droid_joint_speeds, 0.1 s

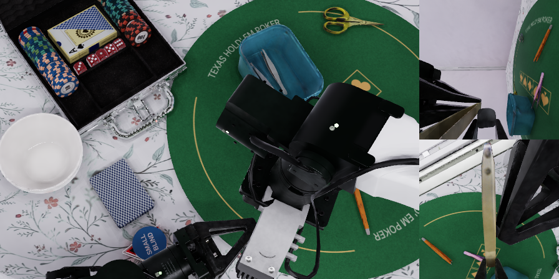R joints 56 101 90 -75 -4 -100, 180 -112 156, -2 9 -100, 40 91 7, 8. L joints -78 119 44 75 -17 90, 155 -80 136, 50 -87 0, 0 0 -100, 17. Camera -16 6 879, 36 -5 -93, -1 -100 5

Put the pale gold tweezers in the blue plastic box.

[-0.08, 0.06, 0.05, -0.04, 0.02, 0.02, 0.95, 0.00, 0.00, 0.00, -0.01, 0.00, 0.00, 0.84]
